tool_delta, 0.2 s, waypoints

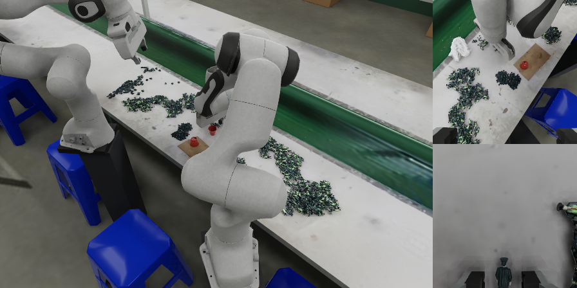R -3 927 1007, 1 100 -1, 80 0 60, 29. L -277 564 988, 26 96 -1, -9 1 -100, 78. Camera 941, 0 73 69, 100 1 0

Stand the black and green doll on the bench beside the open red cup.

R508502515501502502501 L500501500500500499500
